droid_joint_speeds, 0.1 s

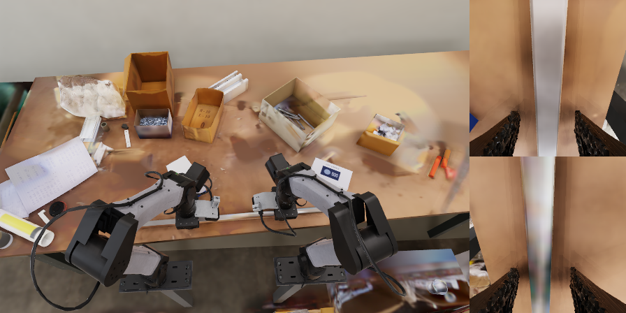R joints 21 78 38 -50 0 -72, 181 -162 16, 0 0 -100, 100 4 0, 50. L joints -30 78 38 -50 0 57, 164 135 16, 0 0 -100, -100 -4 0, 51. Camera -163 11 912, 53 -3 -85, -4 -100 1

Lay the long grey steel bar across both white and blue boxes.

[0.00, 0.00, 0.00, 0.00, 0.00, 0.00, 0.47, 0.00, 0.00, 0.00, 0.00, 0.00, 0.00, 0.47]
